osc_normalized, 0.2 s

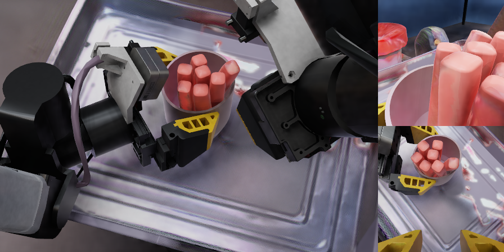R 247 -46 439, 46 34 -82, 58 -81 -1, 30. L 335 40 321, 49 -87 -12, -87 -49 3, 84. Camera -2 0 845, 48 7 -87, 3 -100 -6

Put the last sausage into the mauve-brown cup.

[0.003, 0.004, -0.011, -0.004, 0.009, -0.001, 0.35, 0.004, -0.005, 0.012, -0.001, -0.007, -0.001, -0.60]
